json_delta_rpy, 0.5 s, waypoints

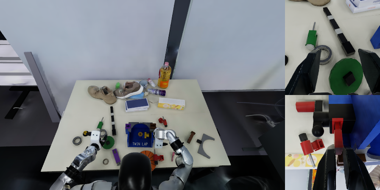R 380 -107 94, 51 4 -86, -6 100 1, 8. L 311 233 131, 90 -7 -44, -7 -100 1, 50. Camera -84 -17 987, 66 2 -75, 7 -100 3

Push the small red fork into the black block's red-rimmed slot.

{"right": {"position": {"x": -0.7, "y": -0.4, "z": -17.4}, "rotation": {"roll": -0.5, "pitch": 0.2, "yaw": 0.0}, "grip": 0.00}, "left": {"position": {"x": 0.0, "y": 0.2, "z": -0.2}, "rotation": {"roll": 0.0, "pitch": -0.2, "yaw": -0.2}}}
